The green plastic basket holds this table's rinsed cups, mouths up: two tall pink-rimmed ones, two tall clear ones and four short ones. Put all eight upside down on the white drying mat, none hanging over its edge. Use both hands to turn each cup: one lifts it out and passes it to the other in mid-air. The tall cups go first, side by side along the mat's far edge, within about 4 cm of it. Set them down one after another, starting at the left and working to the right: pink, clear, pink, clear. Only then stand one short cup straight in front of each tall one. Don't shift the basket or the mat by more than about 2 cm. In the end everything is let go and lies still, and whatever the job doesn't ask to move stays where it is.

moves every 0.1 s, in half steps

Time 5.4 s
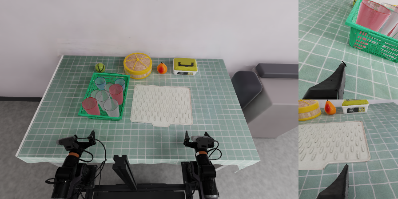C556 R576705337502536593600501497100 L421705328497541591595472516100

R501478502496502501495 L497482502497500502460
R502456503493502501495 L494464505492498503460
R504418512486504501500 L487430513486498508460
R509392521481506502500 L483406521483496511468
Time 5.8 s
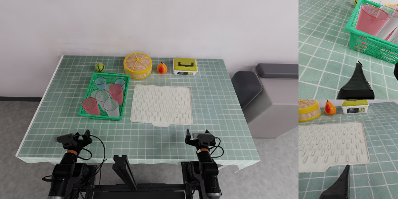C556 R576697338502541591600501497096 L420698329495545589595475518048

R499380534478502502500 L490396533480502513481
R486382544477496503500 L502398542480508513493
R466392554474488500500 L520406552478518514500
R449398562474482500500 L534410560478524517500
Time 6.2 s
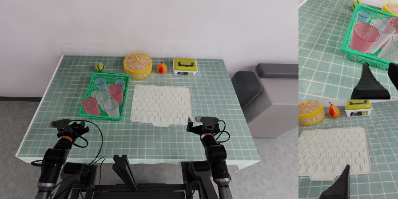C556 R572678345498552586600503501096 L421681336497554584597482515035

R437408569475480497500 L545418569479526519500
R434416574477480493500 L552422574481526517500
R434436569479484493500 L551438569484520515500
R440454559482488493500 L548454559487516513500
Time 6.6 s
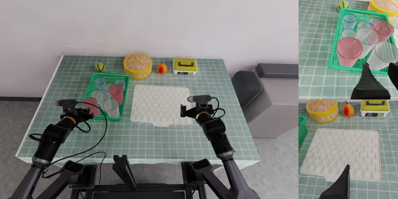C556 R561664357489562578599502512096 L429668347504562578600491502035

R450468546486492495500 L541468547490514513500
R461474538488494494500 L532476538490510510500
R478484524494496495500 L521484527493506508500
R480488520495496494500 L517488522495506506500
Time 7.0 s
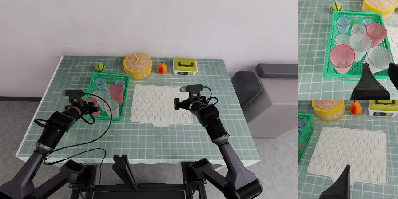C556 R554661363487567573599502516096 L434664352505566575600495497035

R482492519496496495500 L519492521496506505500
R481490517496496495500 L519490521496506505500
R483490518 L519492518496506505500
R487492515 L515492516498504507500
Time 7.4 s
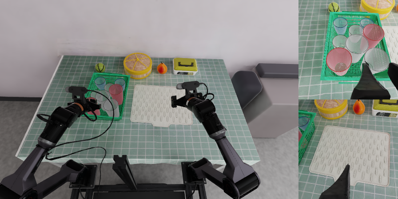C556 R550660365486569571598501518096 L437663355506567574600496495035

R488492514498500497500 L514494515498504507500
R490494513496498495500 L512494516498504507500
R490494513 L512494516
R491494512 L510494513
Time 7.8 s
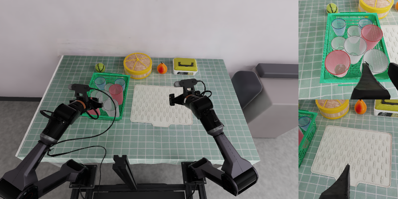C556 R548659366486570570598501519096 L439662357506568573600499493035

R495496509 L507496509
R501496507 L505498506
R504498505 L502498506
R504498505 L502500506
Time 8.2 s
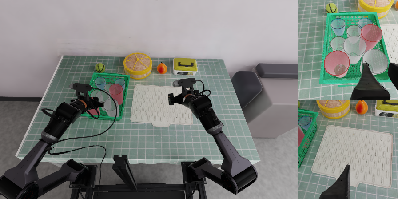C556 R547659367486570570598501520096 L439662357506568573600500493035

R504498505 L502500506
R504498505 L502500506
R504498505 L502500506
R504498505 L502500506
R502498503 L501498504
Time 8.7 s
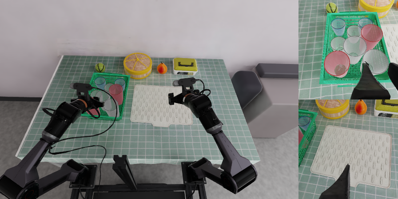C556 R547659367486570570598500520096 L439662358505569573600500493035

hold
hold
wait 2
L492520509492506503500
L482538516486512505500
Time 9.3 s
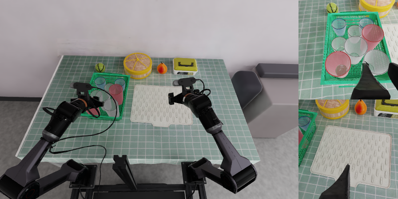C556 R547659367487570570598499519096 L438663359504570571600502492035

L474560525481518508500
L475570530481520508500
L484558525485518504500
L484556522485516504500
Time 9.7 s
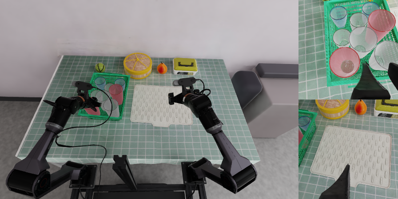C556 R547659368487570570598499519096 L433672362506577563598505483035

L483552521487514503500
L483550521488514504500
L486542518490512503500
L489536516491508502500
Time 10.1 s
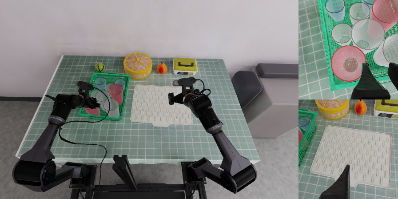C556 R547659368487570570598499519096 L430680366509583555596507475035

L493530513494506499500
L493524511497504500500
L495518509497504500500
L495518509
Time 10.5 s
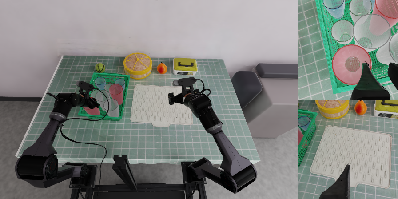C556 R547659368487570570598499519096 L429684367509585552596507472035

L495518509497502500500
L495518509499502498500
L496514508
L499508506
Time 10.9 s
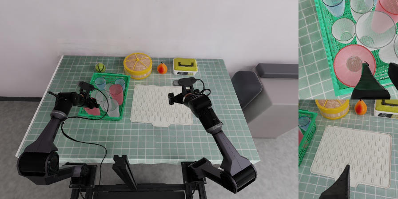C556 R547659368487570570598499519096 L428686368509586550595508470035

L502504503
L501504502
L501504502
L501504502
L501504502
L501504502
L501504502
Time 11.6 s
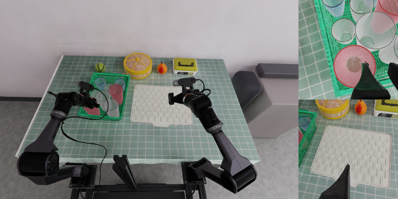C556 R547659368487570570598499519096 L428686368509586550595507470035

L501504502
L501504502
hold
hold
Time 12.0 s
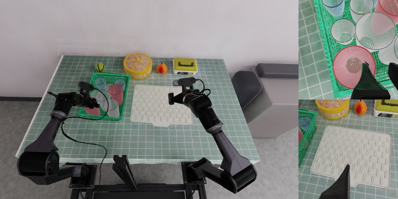C556 R547659368487570570598499519096 L428686369510586551595506470035

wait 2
L502516503
L505532509
L504550515
L505560516
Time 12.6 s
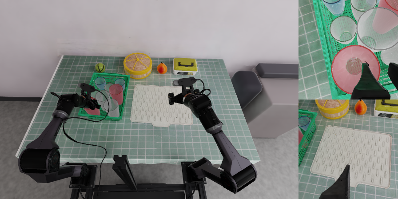C556 R547659368487570570598499519096 L428692370510586550596506471035

L506558518
L508552517
L508538514
L507524509
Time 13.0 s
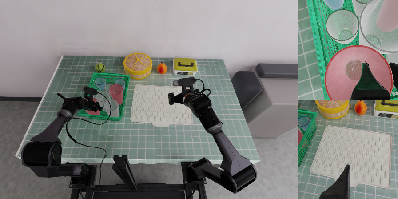C556 R547659368487570570598499519096 L428701372509586550596506472035

L506512505500504500466
L507504502500504500466
L506500501500502500480
L506498501500502500489
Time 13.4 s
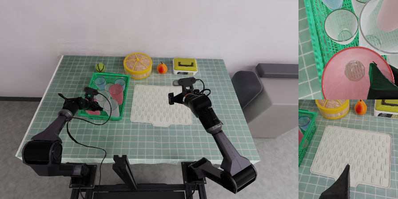C556 R547659368487570570598499519096 L428702372510586550595506471012

L506498501500502500489
L506498501500502500489
L504488499
L503478498
L504454495
L504432495
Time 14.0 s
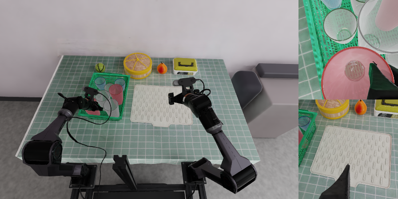C556 R547659368487570570598499519096 L429700372511587549595505470012

R497498502496502505500 L499408496505496494490
R492498503494504512500 L493394498507490487490
R492498503492504516500 L490398497508488484490
R490498503489506521500 L494398492506486478490
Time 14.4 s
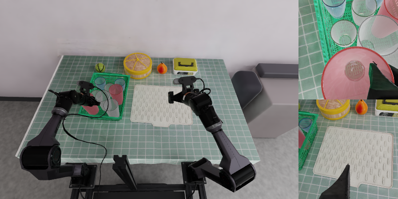C556 R546658368485571568598504518096 L428688372514585550597500474012

R486496505487508525500 L498396484505484474490
R485494507486508528500 L498396478505482474490
R481494508484510532500 L508396471504480469490
R476492508481512537500 L516398465503478465490
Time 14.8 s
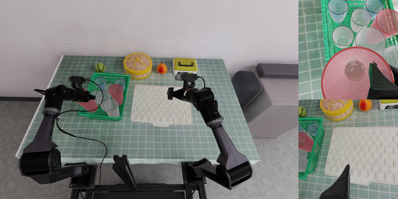C556 R544657369478573564597519512096 L427674369520583553598485485012

R479494506483510531500 L516416468502484470490
R476492508483510533500 L533422477503484468490
R471490512482512539500 L549424485503482462490
R467486516480514546500 L567424499500480454490
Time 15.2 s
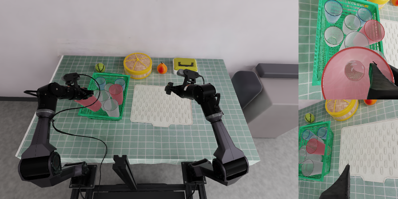C556 R540657371468574559593538503096 L431665367529578555594467496012

R462486517478514547500 L581426506499482453490
R461486518478514547500 L589436514495486451490
R459486516478514547500 L590448524489488450490
R473490511486510534500 L563466517490492465490
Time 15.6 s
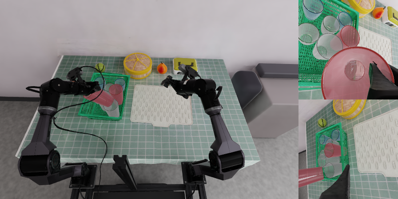C556 R534655374456572554581558490096 L444657370543571556583445507012

R471490512486510534500 L563466522489494466490
R468488514487512538500 L568464529489496463490
R475488514489510531500 L556468523492498471490
R473486518490512536500 L562468525490498467490
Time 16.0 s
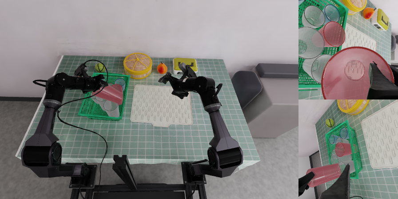C556 R529655375448569551571568482096 L451655375552568553573433514012

R469486522488514540500 L567466531489498463490
R475486520492512532500 L555468526492498471490
R473490518489512534500 L559466527489496466490
R472494519485514539500 L565464535488496461490
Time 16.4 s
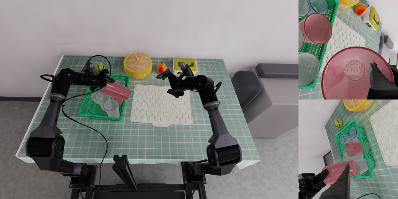C556 R524653377439562550556578473096 L461653380562562548560423522012

R467494523483516546500 L574460544487494454490
R467492526481518547500 L577460547485494451490
R478494520487514535500 L554466531491496466490
R481494517487514533500 L546466527491496466490
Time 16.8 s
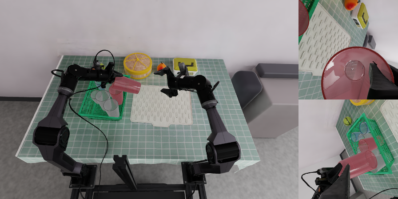C556 R518653380431553550537585462096 L470652387572552545541415532012

R482494516487512533500 L545466526493496468490
R484494515487512533500 L543464523493496468490
R485496514489512531500 L540466519493496468490
R489496511489512529500 L535466516494498469490
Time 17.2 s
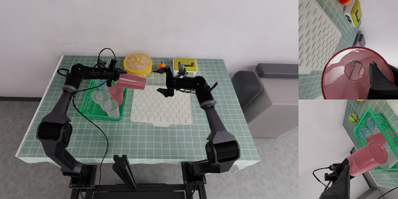C556 R515652381426545551522586455096 L475651392578544545527412538012

R491496512491510525500 L533466513496498472490
R492494509492510522500 L529468511496498475490
R493496508495508516500 L524470504498500481490
R495498506494506515500 L522472503498500481490
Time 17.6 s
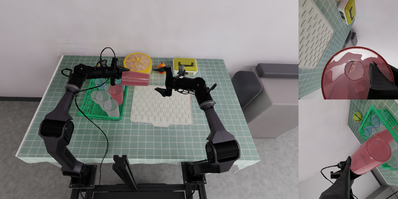C556 R513652382425540552512586451096 L479650395582536545517411542012

R494498505495506516500 L522474503497500480490
R492498506493506518500 L524474504494498476490
R492498506493506518500 L522478503493500478490
R495496504496504511500 L517482499496500485490
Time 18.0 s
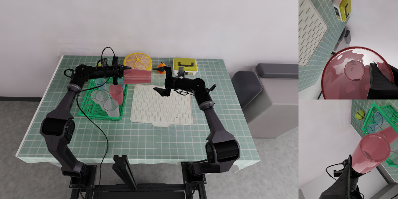C556 R512651383423537553505585448096 L481649396584530545507411545012

R497498502498502507500 L514482495498502491490
L511482491501502494490
L510482490
L510482490
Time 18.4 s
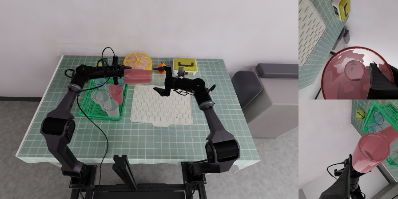C556 R512651383423536553504585448096 L481649397584529546506411546012

L510482490
L510484490
L510482490
L510482490
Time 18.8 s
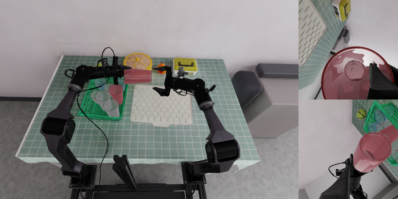C556 R512651383423535553502585447096 L481649397584529546506411546012

L510482490
L510482490
L510482490
L510482490
L510482490
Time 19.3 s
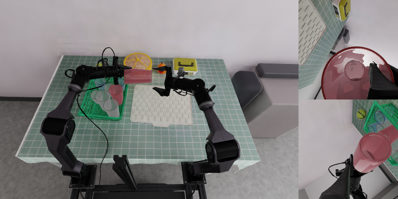C556 R512651383423535553502585447096 L481649397584529545505411546012

L508482491
L505486494
L504488495
L501488494
L501488494
R482508516 L501488494
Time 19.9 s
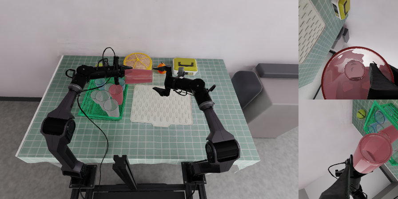C556 R512651384423535553502585447096 L482648396585528545505411546012

R463518531500502503500 L499488496
R447526546 L501488494
R440524554502502506500 L499488496
R451514545504502505500 L499490496
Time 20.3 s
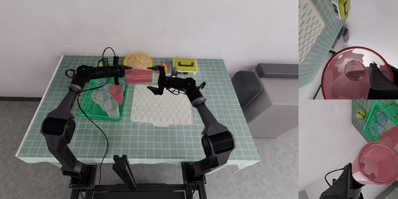C556 R503657390423535553501584446096 L482648396585528545505411546012

R466506534 L501488494
R483496518504500502460 L502488496
R495492509504500502460 L499488496
R498490504504500502472 L499488496
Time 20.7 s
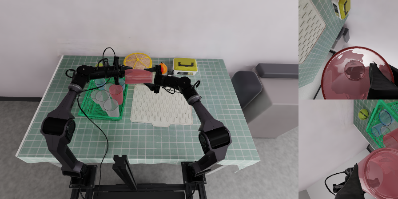C556 R500658393423533554500585447070 L482649396585528545505411546012

R498494501501498502484 L500488497
R498494501500498500484 L500488497
R498496501500500500484 L500488497
R497494500 L500488497502500499523
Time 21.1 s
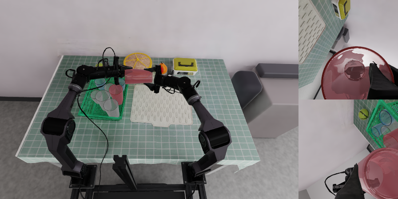C556 R500658393423533554500585447070 L482649396585528545505411546012

R498494501 L500488497502500499523
R500494500 L499488496502500499518
R500492500 L499490496
R500490500 L500492497
